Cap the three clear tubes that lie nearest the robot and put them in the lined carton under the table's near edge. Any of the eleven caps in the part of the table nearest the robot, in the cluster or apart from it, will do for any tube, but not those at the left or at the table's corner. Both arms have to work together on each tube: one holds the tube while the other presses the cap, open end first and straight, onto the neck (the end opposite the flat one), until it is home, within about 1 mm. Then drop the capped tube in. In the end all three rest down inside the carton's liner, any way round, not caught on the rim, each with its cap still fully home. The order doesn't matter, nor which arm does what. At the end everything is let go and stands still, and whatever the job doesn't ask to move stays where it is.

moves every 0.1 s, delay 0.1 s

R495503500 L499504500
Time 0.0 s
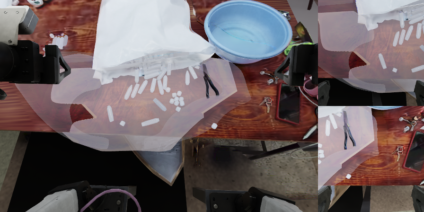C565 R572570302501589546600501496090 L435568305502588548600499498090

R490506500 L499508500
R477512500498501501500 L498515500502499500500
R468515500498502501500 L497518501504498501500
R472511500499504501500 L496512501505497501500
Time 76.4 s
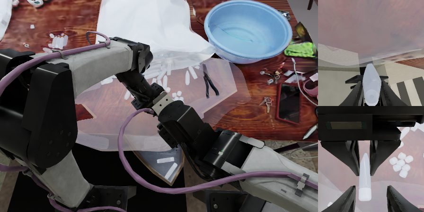C565 R504613295470572562576479561034 L498624301549580465575482564016

R528500492494499495500 L491505500504498503490
R529500495495499496500 L492505486503496505490
R527505494494497495500 L495504472503494507490
R524509493493496495500 L498499470504492508490
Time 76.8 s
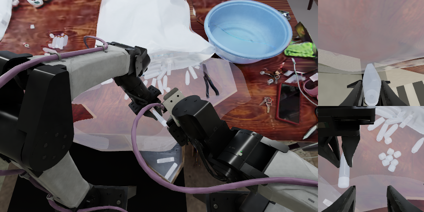C565 R511610296472572564578478558034 L495627296546582465574486566016

R522510493493495496500 L503498472505492508490
R520509493494495496500 L503501474505490508490
R517509493494494497500 L502504474504489509490
R515508493494494497500 L502505473504488509490
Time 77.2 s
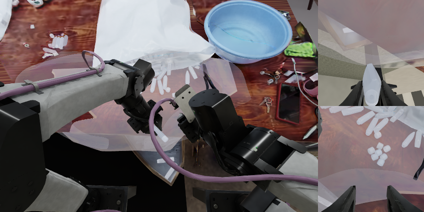C565 R518610298474573564578477558034 L495627283541586469571491570016

R514508493494495497500 L503505474504488508490
R513508492494495498500 L503506474503488508490
R513508491494495498500 L504509475503487508490
R513508491494495498500 L504511476503487509490
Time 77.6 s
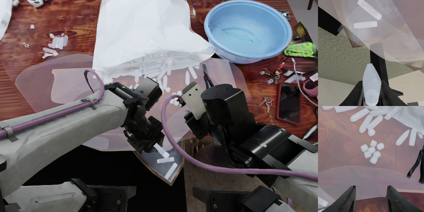C565 R523610300475573563578477558034 L496629271535589472567497575016

R510507490494495498500 L504516478503487508490
R509507490494495499500 L505519482504487508490
R508507490494495499500 L504519492504488505490
R508507490494495499500 L505515501504490503490
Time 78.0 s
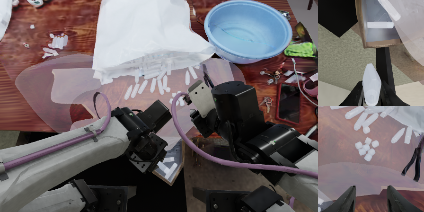C565 R526610301475573563578476558034 L495635260528592474561504579016

R506508489494495499500 L506508509505493500490
R505507489494495499500 L506503510504495499490
R504507489494496499500 L504502508503497499490
R504507489494496499500 L502502506502498500490
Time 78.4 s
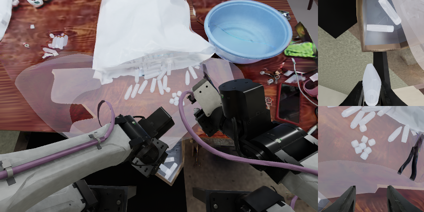C565 R529610302475574563577476559034 L497637261530593477557502582016

R502506489495496500500 L501502504502498500515
R502506489495496500500 L500502504502498501515
R500506488495496500500 L500502503501499501513
R500507488494496500500 L500501503
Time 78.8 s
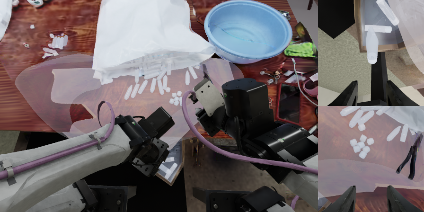C565 R529610302475573563577476559034 L497637262530593479556501583030

R500508488494497500500 L500495502
R500507488494497500500 L500488501
R500506490495497500500 L493476506
R500505493496498500500 L486464512
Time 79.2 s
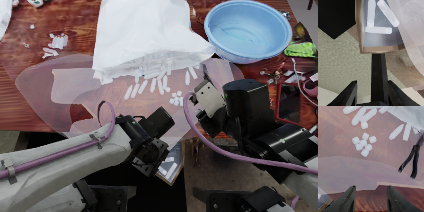C565 R529611300473575560576478561034 L496636262528593478556502583031

R500503496 L484464512
R499502498 L477467511
L471471509499504501500
L471474509498504501500
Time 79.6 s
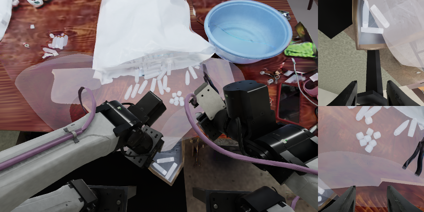C565 R529612299473577558575479563034 L490627269530594481553500585031

L476473507499505500500
L481475503499506500500
L484476502499505499500
L486478501499505499500
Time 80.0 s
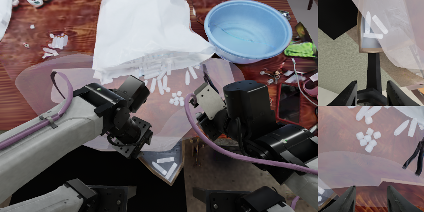C565 R529612299473577558575479563034 L484621272529594480553501585031

L488481500500504499500
L491483499500504499500
L494486499500504499500
L495486500500503499500
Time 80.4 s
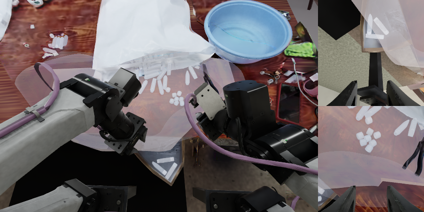C565 R529612299473577558575479563034 L481618273529593479554502584031

L495486500
L495485501
L495485501
L496487500
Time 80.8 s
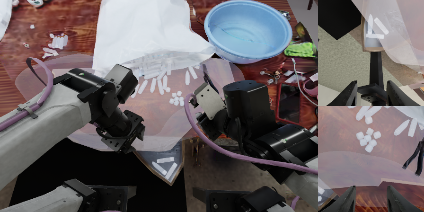C565 R529612299473577558575479563034 L480615274529593479555502584031

L497490499
L498492498
L499493499
L499493499
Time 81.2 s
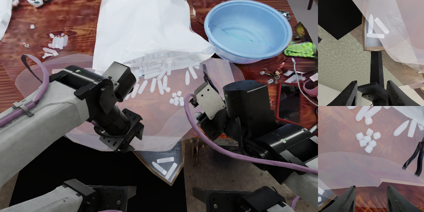C565 R529612299473577558575479563034 L479614274529593478555502583031

L499493499
L499494500
L500495500
L500497499
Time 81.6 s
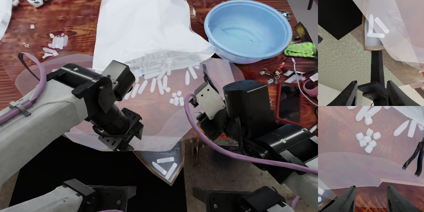C565 R529612299473577558575479563034 L479613274529593479556502583031

hold
hold
hold
hold
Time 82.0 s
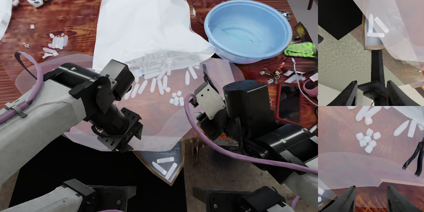C565 R529612299473577558575479563034 L479613274529593479556501583031

hold
hold
hold
hold
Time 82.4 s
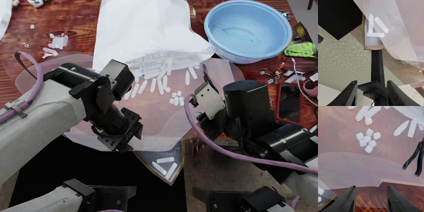C565 R529612299473577558575479563034 L479613274529593479556501583031

hold
hold
hold
hold
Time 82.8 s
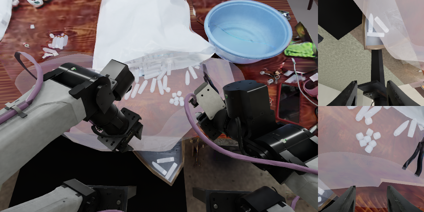C565 R529612299473577558575479563034 L479612274529593479556501583031

hold
hold
hold
hold
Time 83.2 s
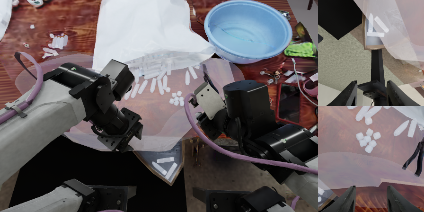C565 R529612299473577558575479563034 L479612274529593479556501583031

done
